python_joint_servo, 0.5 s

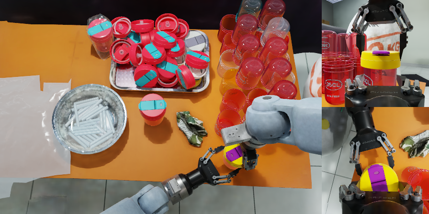R joints -143 -40 75 108 25 -35 -36, 355 -231 117, 0 0 -100, 98 22 0, 82. L joints 49 -81 31 -58 -14 -37 9, 357 -234 78, 47 -88 2, -88 -47 0, 72. Camera 115 2 1086, 37 0 -93, -1 -100 0
right.servo_j([-2.491, -0.706, 1.314, 1.891, 0.436, -0.617, -0.637])
right.gripper.move(0.082)
left.servo_j([0.858, -1.421, 0.540, -1.005, -0.237, -0.641, 0.158])
left.gripper.move(0.072)

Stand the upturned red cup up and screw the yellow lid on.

right.servo_j([-2.486, -0.708, 1.312, 1.894, 0.441, -0.618, -0.633])
right.gripper.move(0.100)
left.servo_j([0.861, -1.416, 0.540, -1.009, -0.237, -0.625, 0.153])
left.gripper.move(0.061)
